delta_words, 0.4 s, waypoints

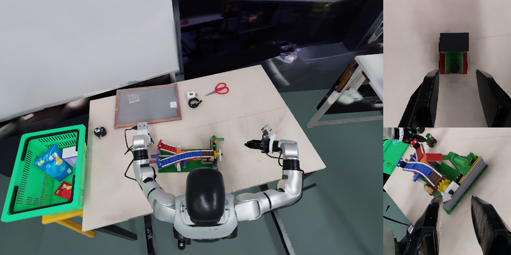R 235 919 455, -85 42 32, 52 58 62, 30. L -257 1033 540, -5 87 50, 99 -2 12, 36. Camera 1095, -2 86 51, 100 2 0

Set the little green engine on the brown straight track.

R right 0 tipaway 0 close 1 L left 4 down 20 away 10 tipleft 1 open 1
